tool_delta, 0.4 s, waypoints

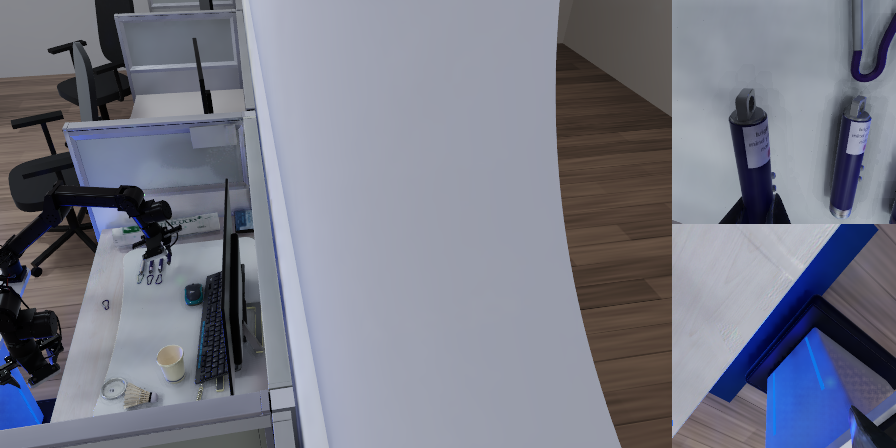R -769 1156 892, -2 100 0, -68 -2 -74, 86. L -568 1201 1429, 30 95 6, -93 30 -21, 12. Camera 1305, 0 60 80, 100 0 0

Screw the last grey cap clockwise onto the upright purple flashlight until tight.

R500499499498500501501 L490509519491494505488
